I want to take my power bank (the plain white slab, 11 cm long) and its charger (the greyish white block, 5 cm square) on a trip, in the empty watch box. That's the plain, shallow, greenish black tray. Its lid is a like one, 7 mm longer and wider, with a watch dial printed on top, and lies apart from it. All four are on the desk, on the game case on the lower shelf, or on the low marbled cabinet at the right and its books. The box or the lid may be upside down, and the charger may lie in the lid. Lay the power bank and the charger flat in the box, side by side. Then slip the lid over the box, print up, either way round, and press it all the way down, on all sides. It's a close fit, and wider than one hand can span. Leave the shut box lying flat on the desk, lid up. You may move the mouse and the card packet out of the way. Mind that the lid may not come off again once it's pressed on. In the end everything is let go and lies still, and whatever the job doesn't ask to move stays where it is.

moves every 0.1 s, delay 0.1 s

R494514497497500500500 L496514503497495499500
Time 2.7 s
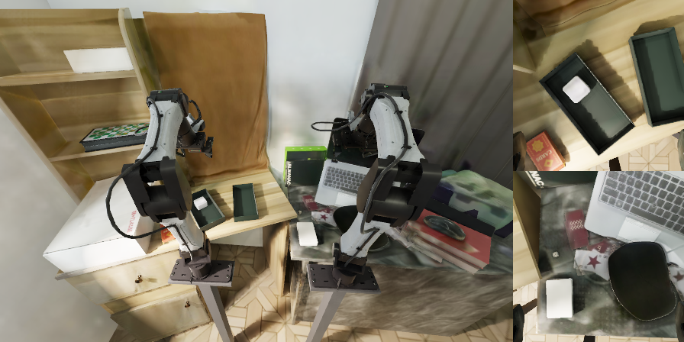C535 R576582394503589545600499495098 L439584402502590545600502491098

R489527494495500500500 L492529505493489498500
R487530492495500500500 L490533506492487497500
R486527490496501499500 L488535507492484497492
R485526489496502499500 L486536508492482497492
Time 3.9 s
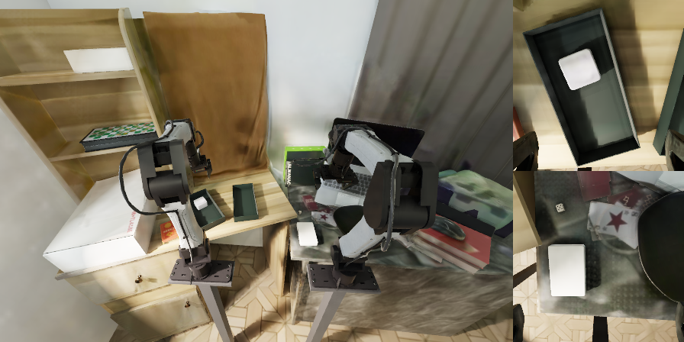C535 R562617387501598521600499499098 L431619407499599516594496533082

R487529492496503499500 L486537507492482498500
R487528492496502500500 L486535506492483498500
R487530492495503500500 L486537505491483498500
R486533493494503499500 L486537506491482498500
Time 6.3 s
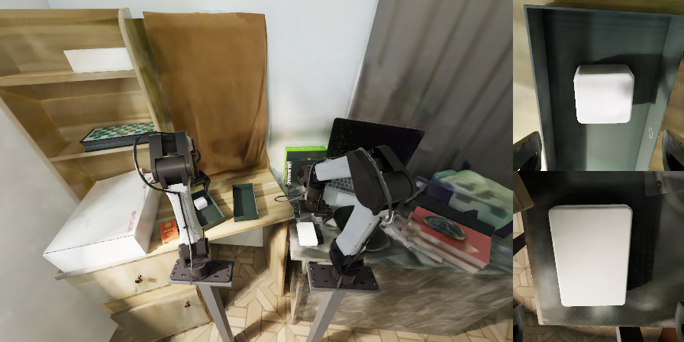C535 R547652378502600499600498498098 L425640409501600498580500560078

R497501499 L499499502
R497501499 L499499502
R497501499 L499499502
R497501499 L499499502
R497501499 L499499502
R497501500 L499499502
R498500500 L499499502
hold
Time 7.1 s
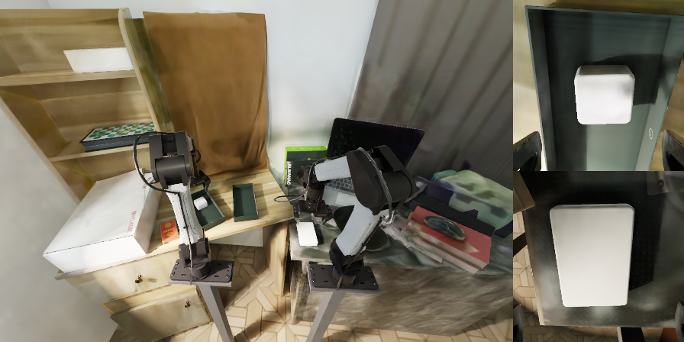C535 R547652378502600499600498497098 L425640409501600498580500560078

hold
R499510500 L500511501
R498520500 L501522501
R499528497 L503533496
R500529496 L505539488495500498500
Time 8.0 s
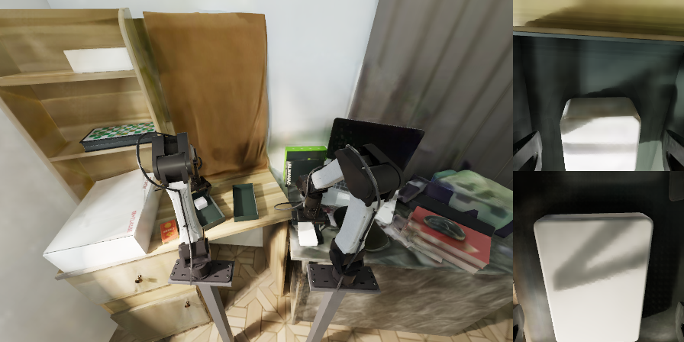C535 R546664379502600500600498497098 L424652412499600503580499561078

R500513496 L505521488496501498500
R500511498 L505514489496501498500
R499509499 L505508490497501498500
R499509499 L505506491497500498500
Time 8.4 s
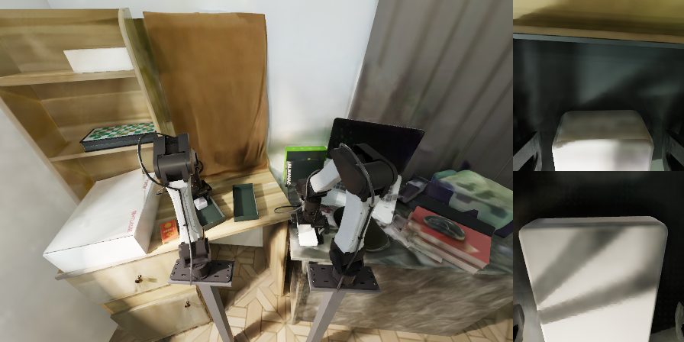C535 R546669378502600500600498497098 L424655412500600501579499561078

R500509498 L505506491497500499500
R500509499 L505506491497501499500
R500509498 L505506491497501498500
R500508499 L505506491497501499500
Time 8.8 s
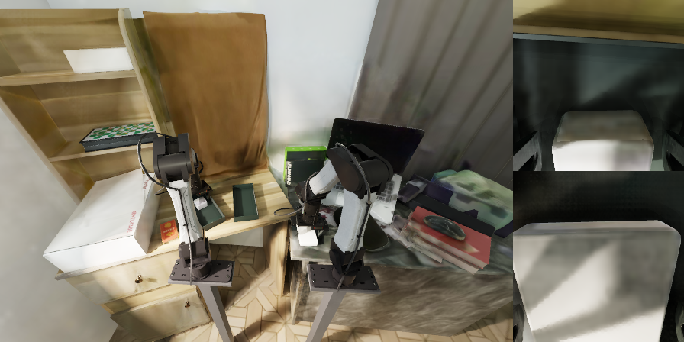C535 R546671378502600499600498497098 L424655412500600501579499561078

R499505499 L505506491497501499500
R499502499 L505506491497501498500
R500502499 L505506491497501499500
R500502499 L505506491497501499500
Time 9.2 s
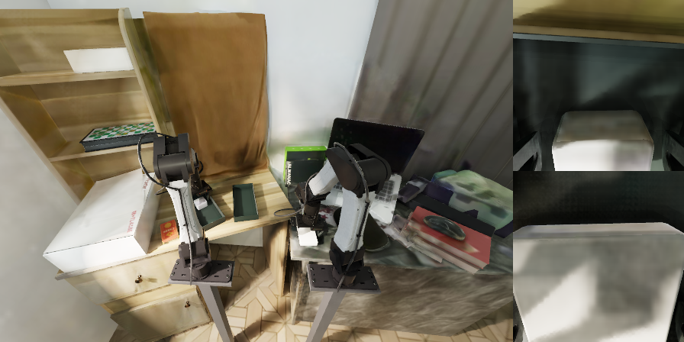C535 R546672378501600499600499497098 L424656412500600501579499561078

R500502499 L505506491497501498500
R500502499 L505506491497501499500
R500502499 L505506491497501499500
R500502499 L505506491497501498500
R500502499 L505506492497501499500
R500502499 L505506491497501499500
R500502499 L505506491497501499500
R500502499 L505506491497501499500
R500502499 L505506491497501498500
R500502499 L504505492497501499500
R501502499 L504504493
R501502499 L504504494
R501502499 L504504494
R501502499 L504504494
R501502499 L504504494
R500502499 L504504494
R500502499 L503503495
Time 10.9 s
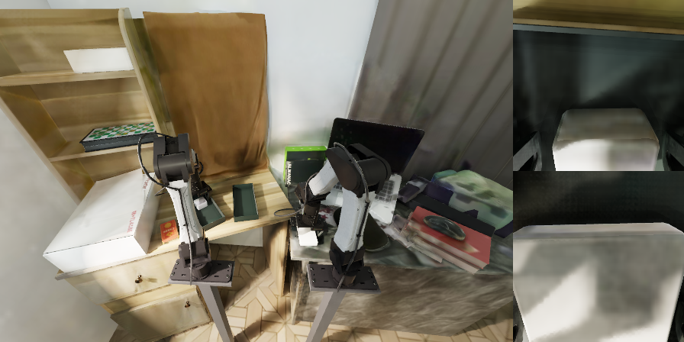C535 R546672378501600499600499497098 L425656410500600500579500561078

R500502499 L502502496
R501502499 L501501498
R501502499 L501501498
R500502499 L501500498
R500502499 L501500498
R501502499499499500494 L501500498500500499494
R501502499499499500494 L501500498500500499494
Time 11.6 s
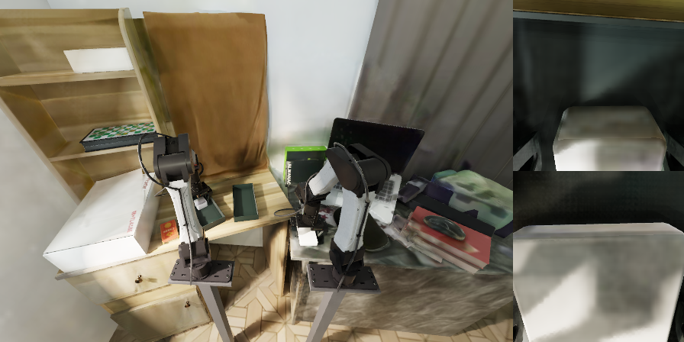C535 R546672378501600500600499497096 L425657410500600499579500561075

R500502499499499500489 L502500499500500499489
R501502498499499500489 L502500500500500499489
R501502498499499500489 L502499500500500499489
R501502497499499500489 L502499500500500499489
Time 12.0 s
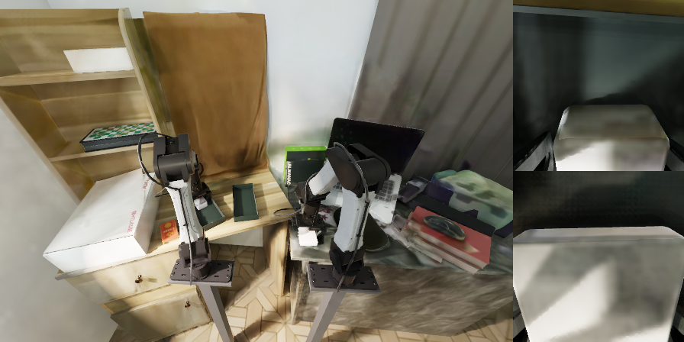C535 R546672378501600500600499497081 L425657410500600499579500561060

R501501497499499500489 L502499500500500499489
R501500497499499500489 L501499500500500499489
R501500497499499500489 L501499500500500499489
R501499497499499500489 L502499500500500499489
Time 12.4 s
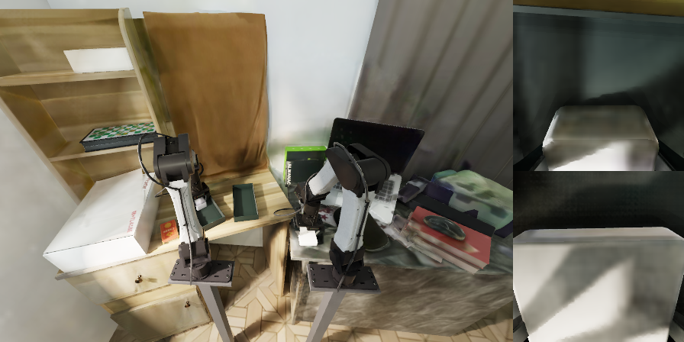C535 R546672378501600500600499497072 L425657410501600499579500561049

R501499497499499500494 L502499500500501499494
R501499497499499500494 L502499500500501499494
R508487493499499500494 L501484501501500499494
R514475489500499500504 L501469501501500500504
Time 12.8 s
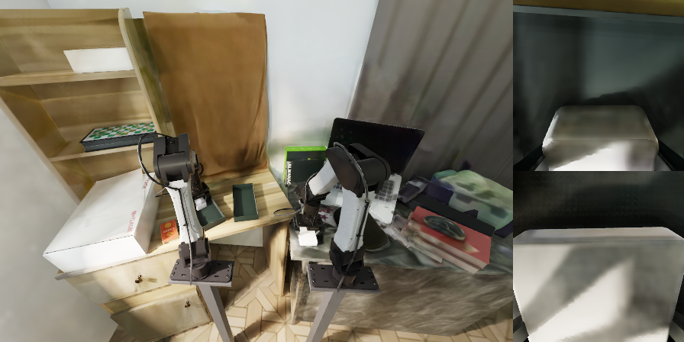C535 R546672378501600499600498497072 L425657409501600498579501561049

R514459490 L505457506502502500500
R511449501506499501500 L507445519508503501500
R505447509507499502500 L518450526510507502500
R501447516509499502500 L531460528510510501500
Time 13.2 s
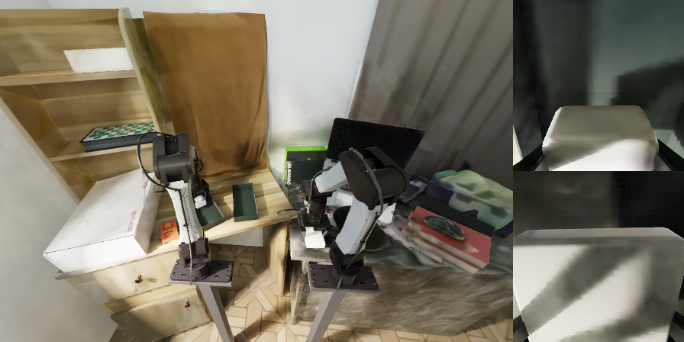C535 R550661369503600491600497498072 L428648408502600494581502559049

R498452520510499502500 L533471524507510501500
R494453519509499502500 L535476522506510500500
R490453518508499502500 L536479523506510500500
R488455519509499502500 L535482522505510500500
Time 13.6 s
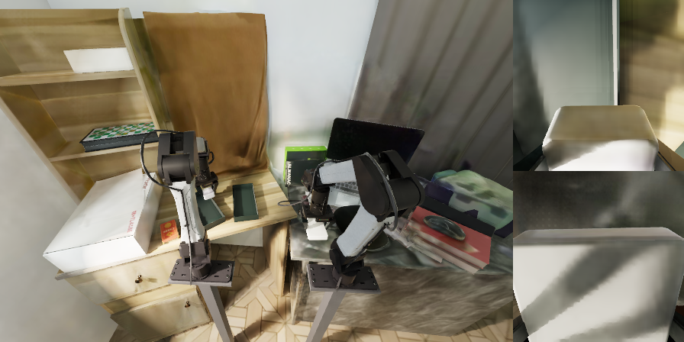C535 R550649371503600492600497499072 L439643414500600497588501547049

R478460522510499503500 L537486521503510500500
R470464524509499503500 L538487521502511499500
R469468522507500503500 L536488520503510499500
R466475523505501502500 L537487521504511499500
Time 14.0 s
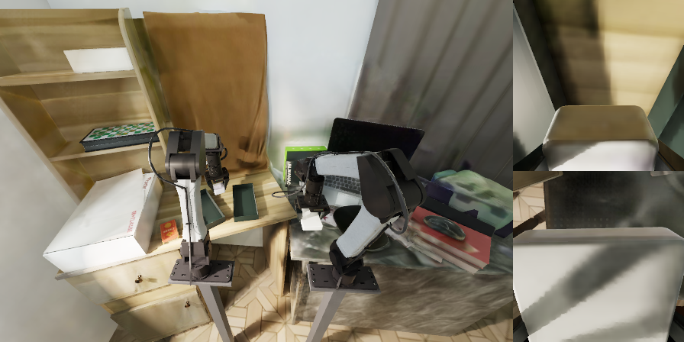C535 R542640376502600497600498503072 L451641419500600497593501535049

R464480522504501502500 L539486520503511499500
R465482521505501502500 L538486519503511499500
R466482521505501503500 L538488519503511499500
R468482520505501503500 L534488518503510499500
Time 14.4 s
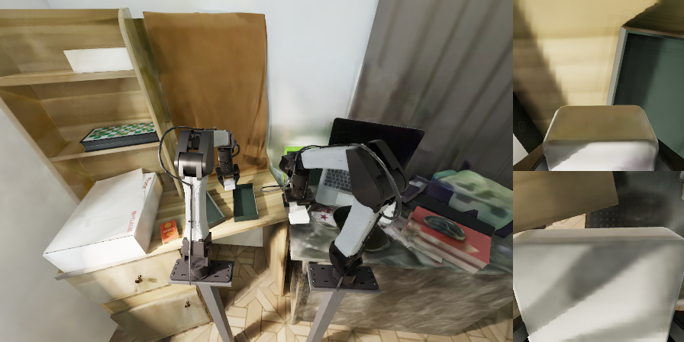C535 R530638381502600498600498505072 L463640424500600497597501524049

R470483519504501503500 L532489517503509499500
R475483516504501502500 L527489514503508499500
R483484513504502502500 L518490511503505499500
R491485510504502503500 L512496508502504499500
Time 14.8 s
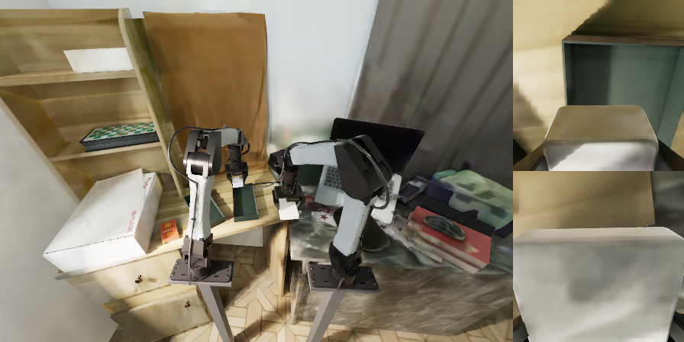C535 R522638384502600498600498505072 L471639427500600498599501517049

R496486508504502503500 L508500507502503499500
R496486507504501502500 L508502507502503499500
R497486507504500502500 L509502506502503499500
R497486507504500502500 L509502506503504499500
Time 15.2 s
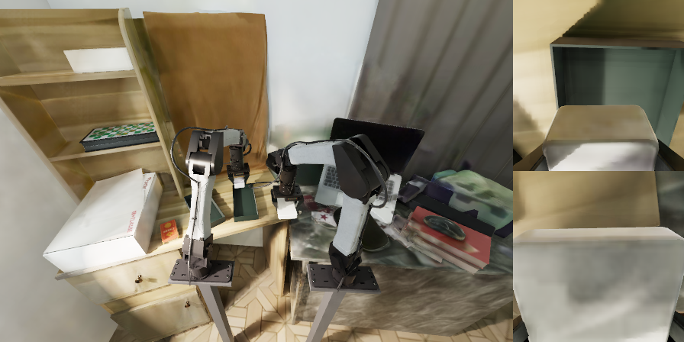C535 R522638384502600498600498504072 L472641428499600497599501516049

R497486507504500503500 L508503505502504499500
R496486507503500503500 L507505503501503499500
R497486507503500502500 L506506501500503499500
R497486507504500502500 L506505500
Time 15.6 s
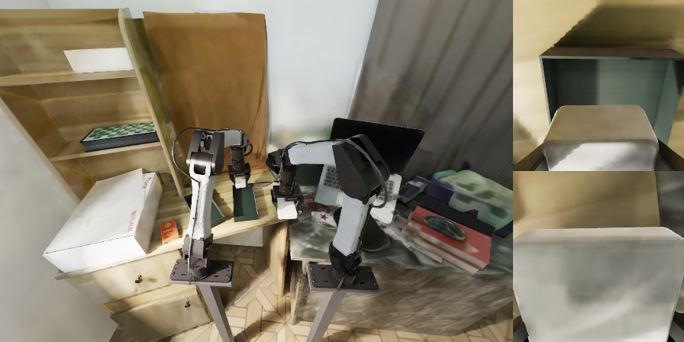C535 R522638384502600498600498504072 L473643429500600499599500515049

R497486508504500502500 L506502499
R497486508504500503500 L506501499
R496486508504500503500 L506500500
R496486507504500503500 L505500500
R497486507504500502500 L505500500
R497486507504500502500 L505500500
R497486507504500502500 L505500500
R496486508504500503500 L505500500
R496486508504500503500 L505500500
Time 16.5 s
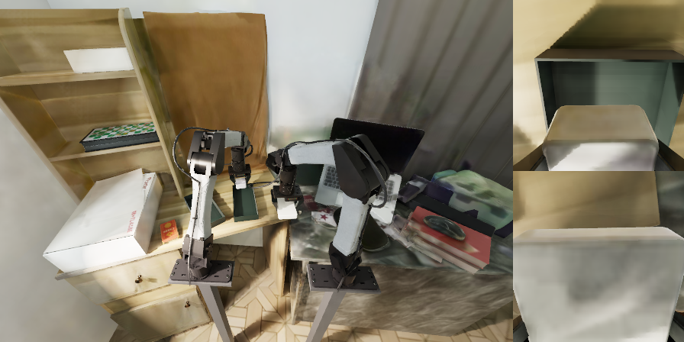C535 R522638384502600498600498504072 L473643429500600499599500514049

R497486507504500503500 L503500500
R497486507504500502500 L502500500
R497486507504500502500
R497486507504500502500
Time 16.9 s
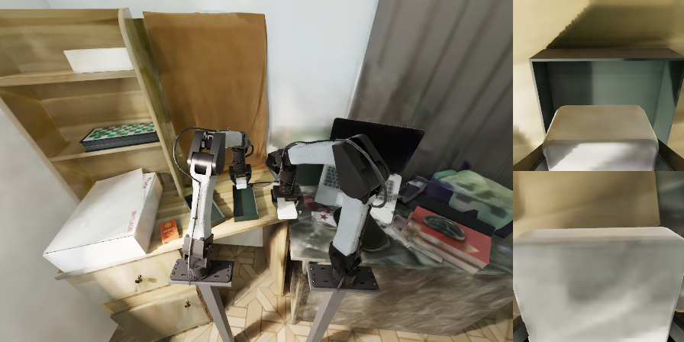C535 R522638384502600498600498504072 L474643429500600499599500513049

R497486508504500503500 L503507501
R496486507504500503500 L504515501
R497486507504500503500 L503521499
R497486507504500502500 L501523497
R497486507504500502500 L500520497
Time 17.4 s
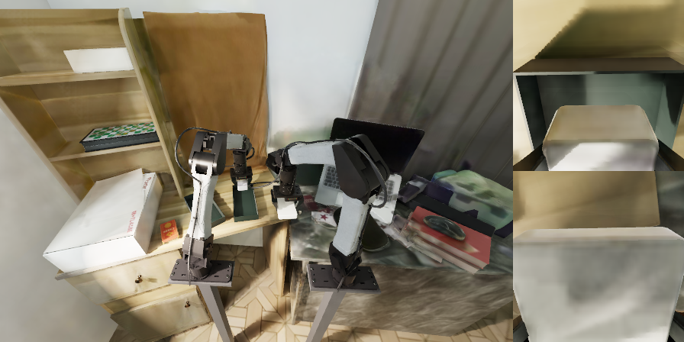C535 R522638384502600498600498504072 L475649430500600500599500512049

R497486507504500502500 L500516498
R497486507504500503500 L500512498
R496486507504500503500 L500508499
R497486507504500502500 L500507498
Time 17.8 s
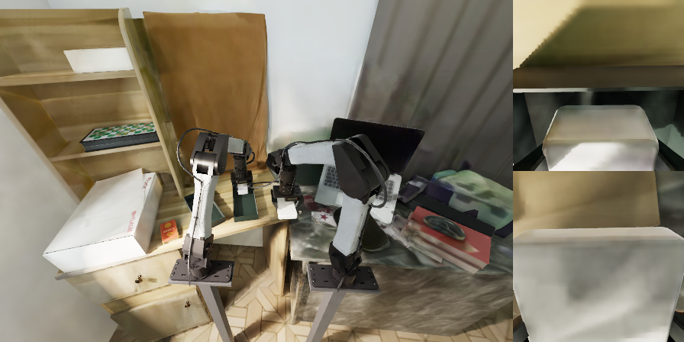C535 R522638384502600498600498504072 L475654430500600499599500512049

R497486507504500502500 L500507499
R497486507504500502500 L500509499
R496486507504500503500 L500509499
R496486507504500503500 L500509498
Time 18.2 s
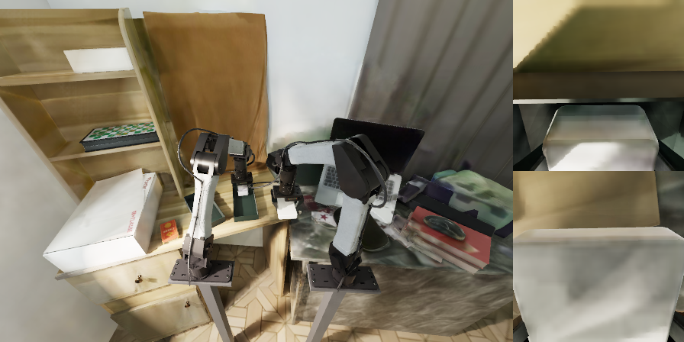C535 R522638384502600498600498504072 L475656430500600500599500512049

R497486507504500503500 L500505498
R497486507504500502500 L500503498
R497486507504500502500 L500503498
R497486507504500502500 L500503498
R497486507504500503500 L500503498
R496486507504500503500 L500503498
R497486507504500502500 L500503498
R497486507504500502500 L500502498
R497486507504500502500 L500502498
R497486507504500503500 L500502498
R496486507504500503500 L500503498
R497486507504500503500 L500502498
R497486507504500502500 L500502498
R497486507504500502500 L500502498500500500514
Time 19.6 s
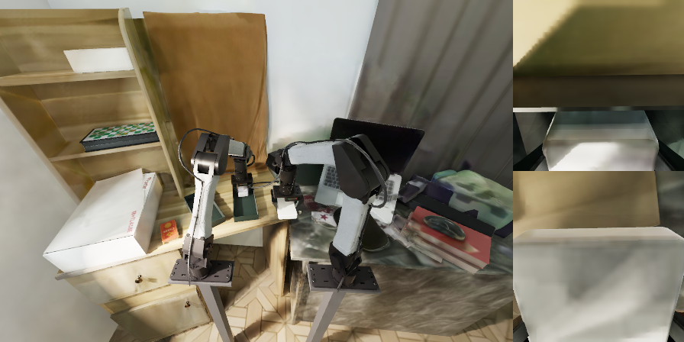C535 R522638384502600498600498504072 L475657430500600500599500512049

R497486507504500502500 L500502498500500500511
R497486507504500503500 L499502498499500500506
R497486507504500503500 L496502497
R497486507504500503500 L496502497
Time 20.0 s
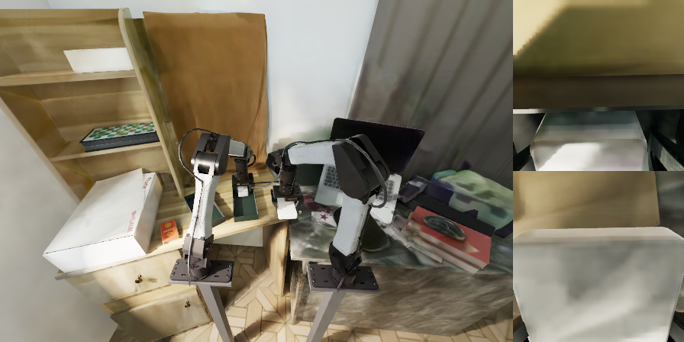C535 R522638384502600498600498504072 L476657430501600500599499511060

R497486507504500502500 L495502497
R497486507504500502500 L495490497
R497486507504500502500 L495478496
R497486507504500503500 L495466498
R497486507504500503500 L497454504
R497486507504500502500 L497443512507499499500
R497486507504500502500 L495438512508498498500
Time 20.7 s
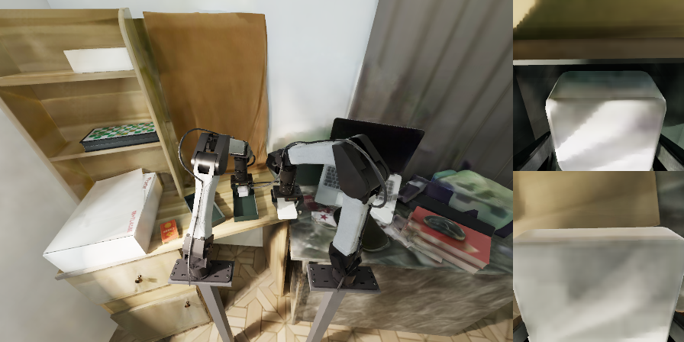C535 R522638384502600498600498504072 L475653426499600491599502511060

R497486507504500502500 L483447504509495498500
R497486507504500503500 L472460497509492498500
R496486507504500503500 L462471488507490499500
R497486507504500503500 L459481484505490499494
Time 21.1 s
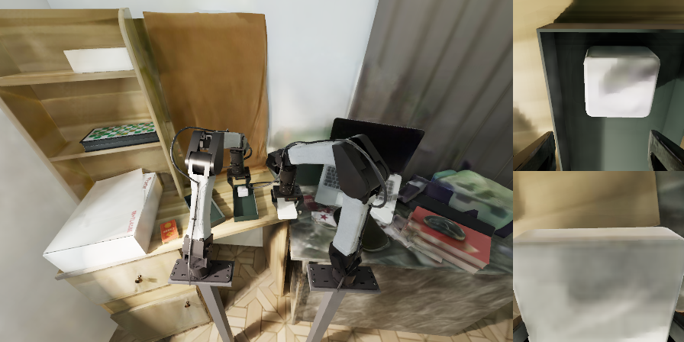C535 R522638384502600498600498504072 L468643423500600495599501517060

R497486507504500502500 L460485482504490500494
R497486507504500502500 L461485483504491500500
R497486507504500502500 L461484483505491500500
R497486507504500503500 L460484483505491500500
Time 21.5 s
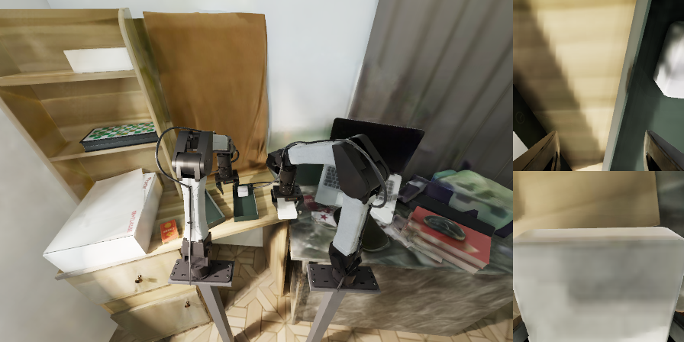C535 R522638384502600498600498504072 L456644415500600494596501528055

R496486507504500503500 L460484483505492500500
R483486513504499503500 L460485483505492500495
R470486519504499503500 L460486483505492500495
R460486523504498503500 L461487482505493501500
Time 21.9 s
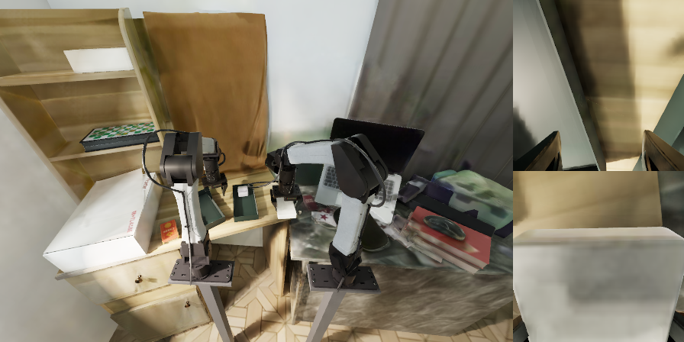C535 R519637386502600498600498506072 L444643408501600494593501538051

R458486523504499503500 L461487482505493501500
R458486523504499503500 L461488481505493501500
R459485523504499503500 L461488482505493501500
R459485523504499503500 L461488482504493501494
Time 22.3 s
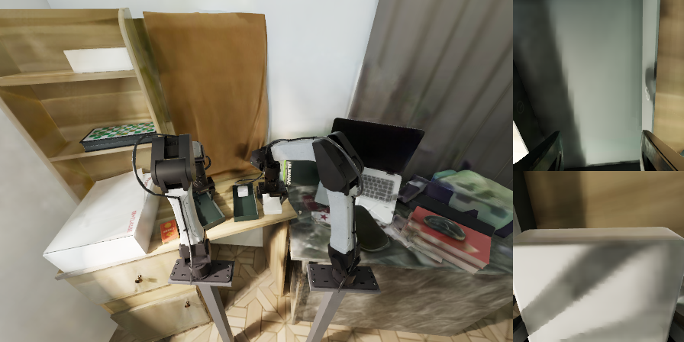C535 R505638392501600499600499509072 L432643400502600495588500547051

R459485523504499504500 L460489481504493502494
R459485522505499504500 L461489481504493502500
R460486522504499504500 L473489488504497502500
R462485521504499503500 L485488496504500502500
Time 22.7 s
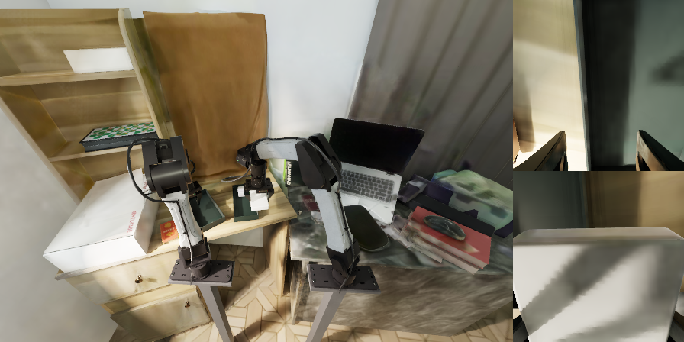C535 R492638398501600500599499512072 L421644394503600496583500556046

R466485520504500504500 L493489501504501502500
R471485517504500504500 L494489501504500502500
R482484512504500503500 L495489501504500502500
R488490509503500502500 L495489501504500502500
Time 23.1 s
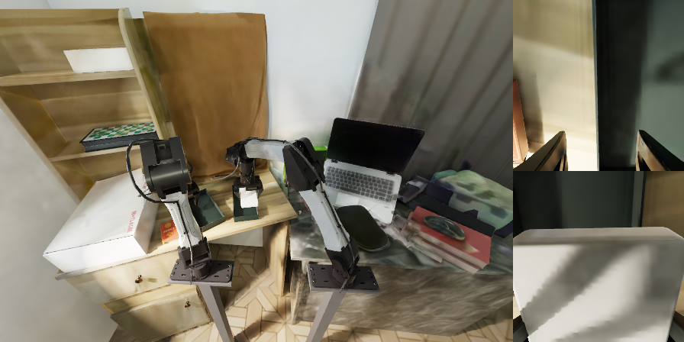C535 R483639403500600501599500513072 L421644394503600496584500554045

R492494507501500501500 L494488501504500502500
R492497507 L494488502504499502500
R493496506 L494488501504499502500
R493493506502500502500 L494488501504499502500
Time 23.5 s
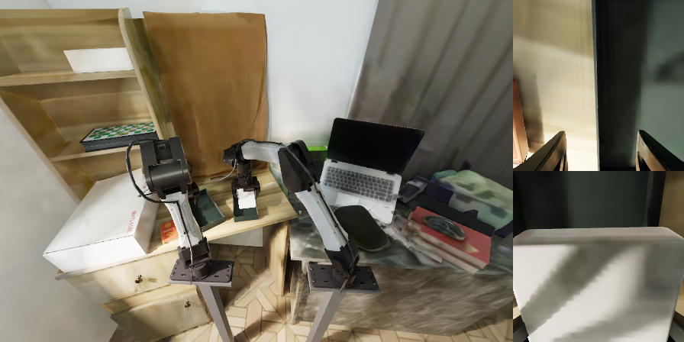C535 R482642403502600498599498513072 L421644394503600496584500554045

R492492506 L494488501504499502500
R492493507502500502500 L494488501504499502500
R492494506 L494488501504499502500
R493491507 L495490501503500502500
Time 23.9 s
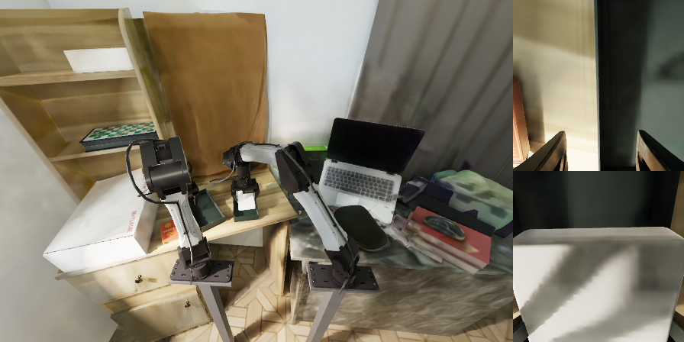C535 R481645403503600497599497513072 L420642394502600498584500555045

R494487506502500502500 L497494501
R495484506503500503500 L498496501
R495484506503500503500 L499497501
R495485505503500503500 L499497501
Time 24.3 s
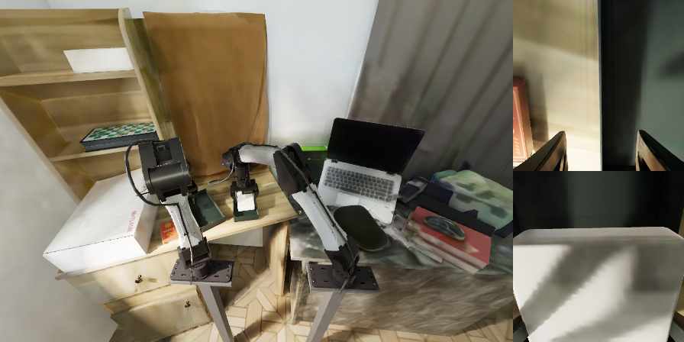C535 R480645404504600497599497513072 L420642394501600499584499554045

R496485505503500503500 L498497501
R495485505503500503500 L499497501
R496485505503500503500 L499497501
R495485505503500503500 L499497501
R496485505503500503500 L499497501
R496485505503500503500 L498497501
R496485505503500503500 L498497501
R496485505503500503500 L498497502
R496485505503500503500 L498497502
R496486505503500503500 L498497502
R496486505503500503500 L498497502
R496486505503500502500 L498497502
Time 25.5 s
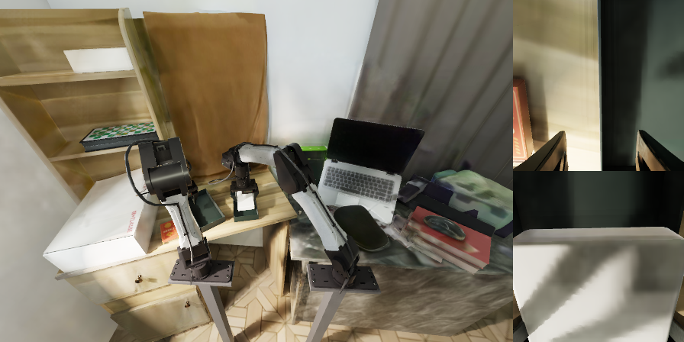C535 R480645404503600498599498513072 L420642394501600499584499554045

R497488503 L498497502
R498490502 L498497502
R499492502 L498497502
R499492502 L498497502
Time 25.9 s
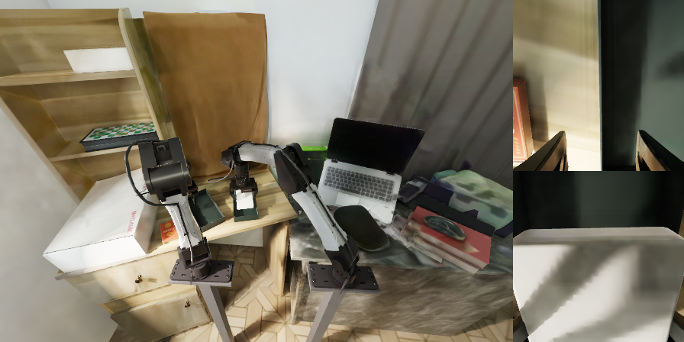C535 R479644404502600498599498513072 L420641394501600499584499554045

R499492502 L498497502
R499492502 L499498502
R499492502 L499498501
R499492502
R499493502
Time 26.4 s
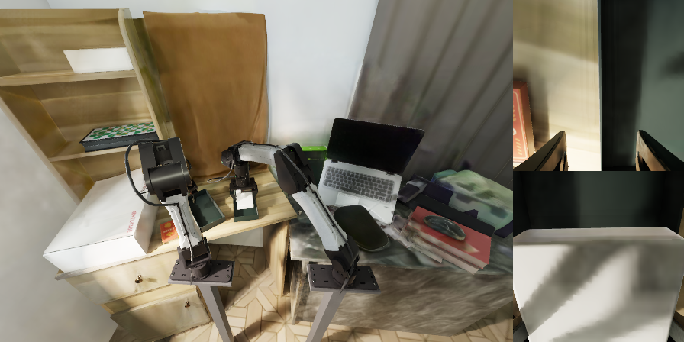C535 R479643405502600499599498513072 L419641394501600500584500554045

R500494502
R501495502
R501495502
R500496501
R500496501
R501496502
R501496502
R500496502
R501496502
R500496501
R501496501
R501504502 L500511500
R501512502501499501500 L500522500
R502519501 L501533497
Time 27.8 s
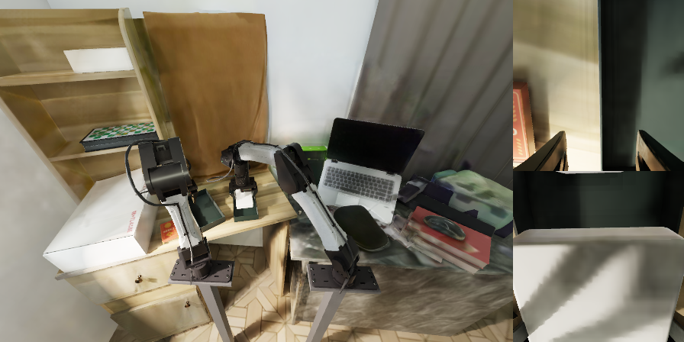C535 R478643406500600500599500513072 L418641396499600503584499554045

R506522497 L504541490495500498500
R506516497 L505536488494500497500
R506515497 L505534488493500497500
R505515498 L505531489495500498500
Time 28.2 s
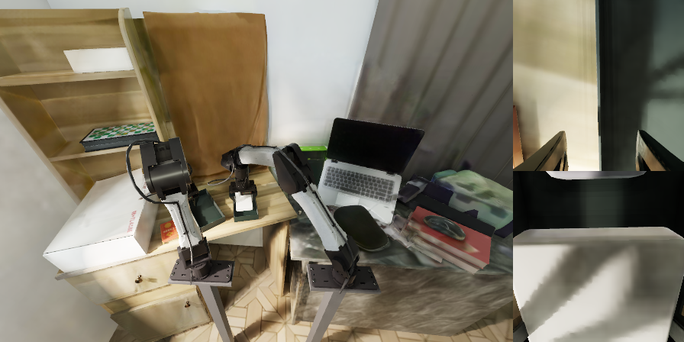C535 R478648406500600501599500513072 L418648396499600504584499554045

R506516497 L505532489495500498500
R506516497 L506530487494500497500
R507514497 L506525488494500497500
R507514497498499498500 L506520488494500498500
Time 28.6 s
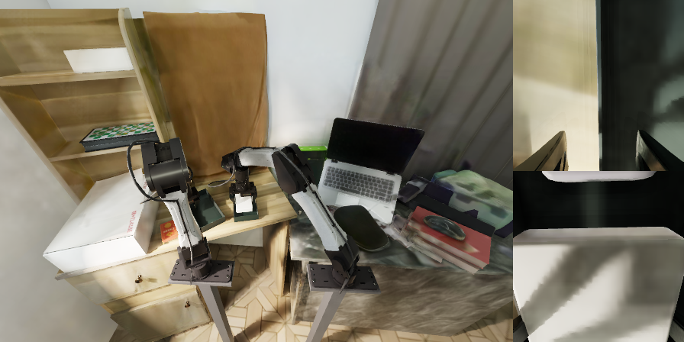C535 R478650406500600501599500513072 L418653396499600503584499554045

R506516497 L506517489495500498500
R506518497498499498500 L505516489495500498500
R507519497498499498500 L505516489495500498500
R507519496498499498500 L506516489495500498500
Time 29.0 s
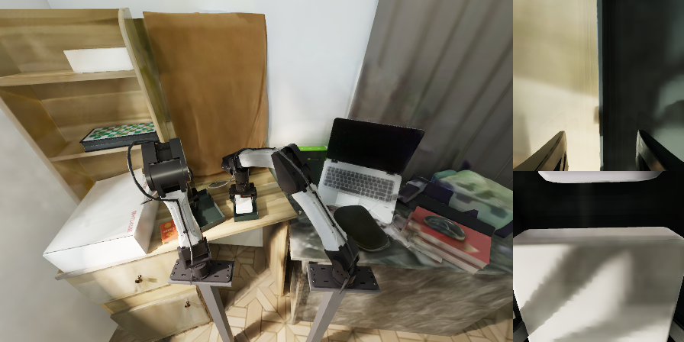C535 R477652406499600502599501513072 L418653396499600503584499554045

R508517496497499497500 L506516489495500498500
R508514496497499497500 L506516489495500498500
R507513497497499497500 L506516490495500498500
R507513496498499497500 L506516490495500498500
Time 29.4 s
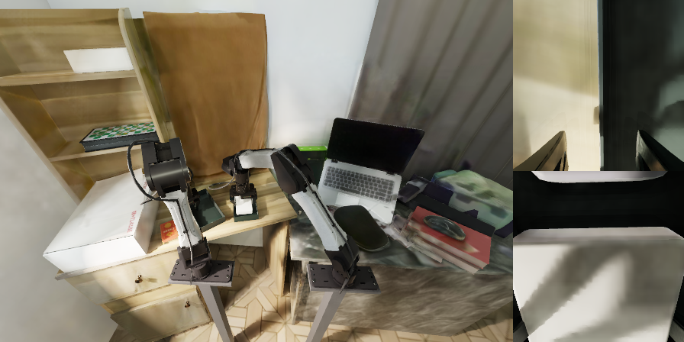C535 R478653406499600502599501513072 L418654396499600503584499554045

R507512497498499497500 L505513491496500498500
R507511497498499498500 L504510493497500498500
R507511497498499498500 L504510494497500498500
R507511497498499498500 L504509494497500498500
R507511497498499497500 L504509494497500498500
R507511496498499498500 L504509494497500498500
